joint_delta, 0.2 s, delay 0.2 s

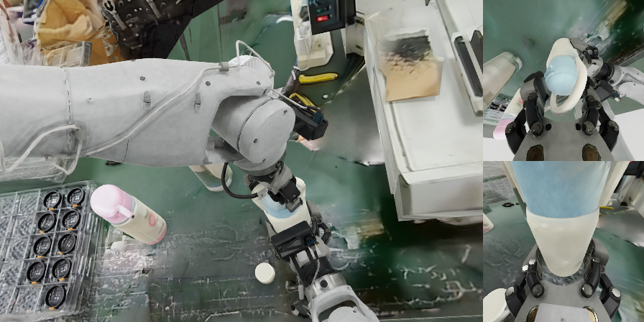R joints -80 -53 31 -86 -55 17 -31, 392 -76 46, 87 50 -4, 50 -87 0, 85. L joints -31 -108 48 -70 -64 18 -49, 391 -75 156, 1 0 -100, -60 -80 -1, 66. Camera 147 -205 759, 43 29 -85, 14 -96 -26

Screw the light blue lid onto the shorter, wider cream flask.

R500500500500501500500459 L519518473503712296460495
